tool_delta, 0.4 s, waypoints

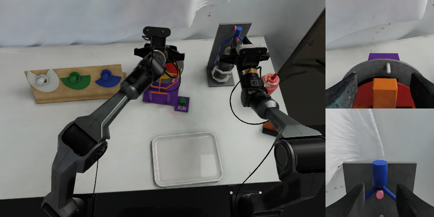R 260 597 528, -4 3 100, 100 0 4, 34. L -7 626 518, 12 61 78, 99 -1 -14, 57. Camera 871, -1 91 42, 100 1 0

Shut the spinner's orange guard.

R500500500500500500499 L499501489500500500501
